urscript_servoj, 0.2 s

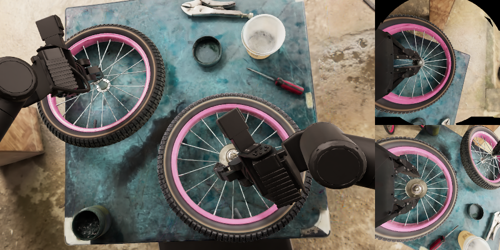R joints -48 -55 71 -124 -124 41 -62, 317 -94 125, 18 23 -96, 38 -91 -15, 70. L joints -82 31 -99 -55 134 41 47, 609 248 120, 30 9 -95, 17 -98 -4, 23. Camera 294 -57 854, 17 9 -98, -17 -98 -12
servoj([-0.8328, -0.9527, 1.2391, -2.1603, -2.1672, 0.7127, -1.0896]) # right
rq_move(89) # right
servoj([-1.4294, 0.5330, -1.7200, -0.9658, 2.3376, 0.7148, 0.8266]) # left
rq_move(201) # left

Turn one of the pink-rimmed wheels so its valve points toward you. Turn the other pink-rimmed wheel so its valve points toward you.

servoj([-0.8671, -0.8914, 1.2449, -2.0863, -2.2546, 0.7226, -1.1463]) # right
rq_move(185) # right
servoj([-1.4295, 0.4985, -1.7141, -0.9046, 2.3488, 0.7308, 0.8141]) # left
rq_move(255) # left
